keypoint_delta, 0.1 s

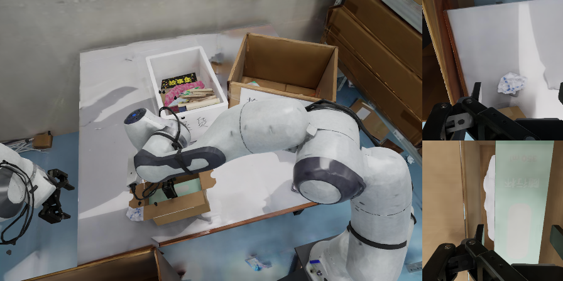R -132 880 374, 21 95 -21, -17 25 95, 76. L -441 798 291, 16 99 2, -15 0 99, 88. Camera 1032, 0 84 55, 100 0 0

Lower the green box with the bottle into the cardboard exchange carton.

R536504473486523524457494547 L500500500499500504501500496
